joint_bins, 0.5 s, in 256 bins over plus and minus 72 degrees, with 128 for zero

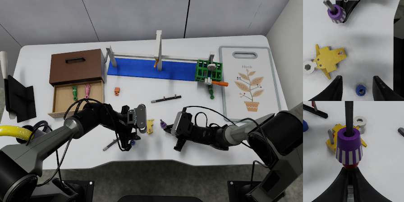R joints 32 108 -25 -38 -44 3, 233 -32 38, 30 77 -56, 93 -36 0, 5. L joints -32 88 -46 -28 42 75, 205 81 99, -4 -41 -91, -100 -6 7, 36. Camera 3 -5 844, 40 4 -92, 0 -100 -4

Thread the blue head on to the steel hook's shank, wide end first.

128 128 128 128 128 128 0 133 125 142 128 121 142 93
